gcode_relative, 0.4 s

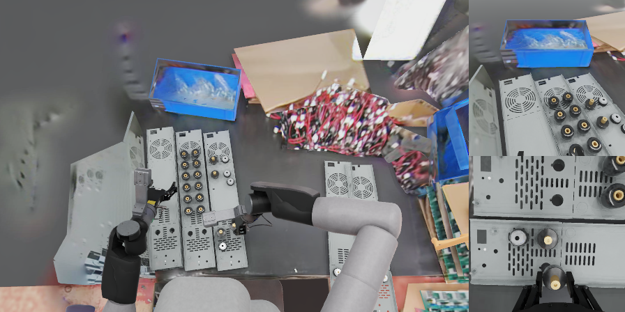R 341 -28 57, -3 26 -96, 99 13 1, 31. L 460 216 157, 79 -13 -60, -15 -99 1, 70. Camera 71 -45 1245, 41 2 -91, -1 -100 -2

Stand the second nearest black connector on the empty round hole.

T1 G91 G1 X-3.5 Y-1.6 Z-11.8 A0.0 B0.0 C0.0 S0.0
